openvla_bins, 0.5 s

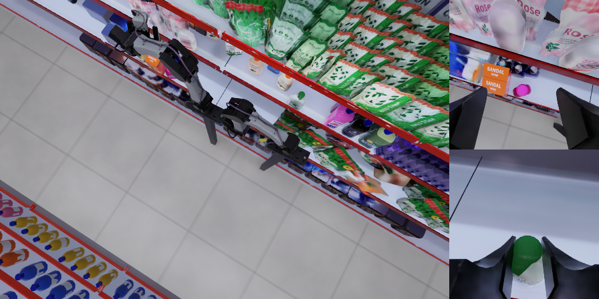R 135 -254 1518, 42 -86 30, 91 40 -13, 31. L -353 -540 1221, 22 -76 61, 97 24 -6, 86. Camera 1588, 0 -17 -99

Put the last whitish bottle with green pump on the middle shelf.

148 139 78 128 133 113 51 128 128 128 128 128 128 255
